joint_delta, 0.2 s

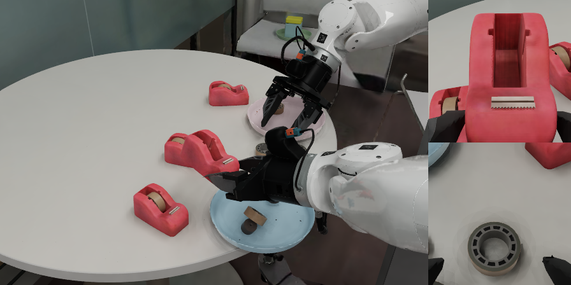R joints -106 -43 71 -124 14 39 29, 316 -78 53, 37 58 -72, 84 -54 1, 58. L joints 93 -16 -33 -126 -41 -10 37, 361 161 109, 88 -32 -36, -39 -91 -15, 50. Camera 192 712 562, 26 -78 -57, -95 -32 0

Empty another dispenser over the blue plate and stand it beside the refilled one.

R516486479522488492498501 L492400457497447607543458
